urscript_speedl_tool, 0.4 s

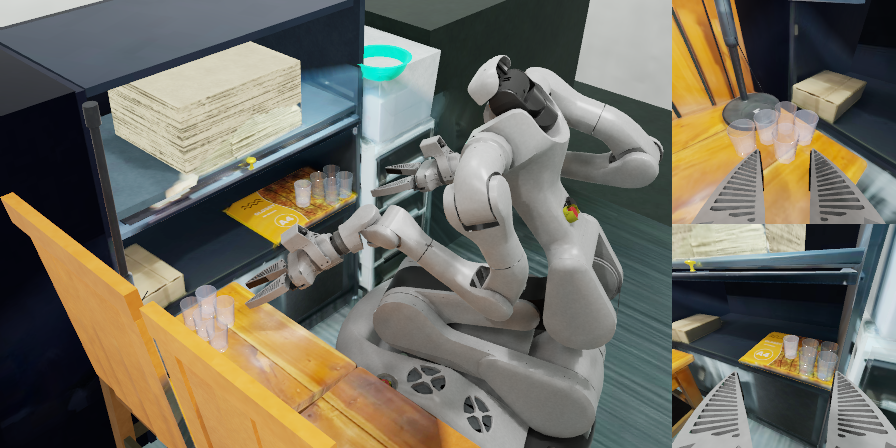R 127 1089 1799, -86 38 33, 36 1 93, 119. L -200 1162 1406, -84 54 -7, -9 -1 100, 63. Camera 1256, 0 56 83, 100 0 0

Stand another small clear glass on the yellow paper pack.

speedl(in_tool([0.000, 0.000, 0.000, 0.00, 0.00, 0.00]), a=5) # right
rq_move(2) # right
speedl(in_tool([-0.005, -0.001, 0.026, 0.00, 0.00, 0.00]), a=5) # left
rq_move(119) # left
